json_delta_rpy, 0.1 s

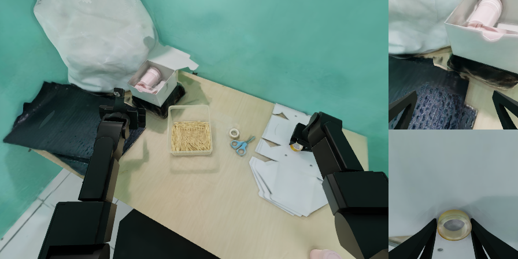R 504 -386 20, 3 -1 -100, -53 -85 -1, 45. L 601 270 123, 84 9 -54, 1 -99 -15, 99. Base. Camera 218 27 645, 50 0 -87, 0 -100 0

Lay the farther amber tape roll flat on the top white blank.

{"right": {"position": {"x": -0.6, "y": -0.2, "z": -0.4}, "rotation": {"roll": -0.2, "pitch": 0.1, "yaw": 0.1}, "grip": 0.63}}
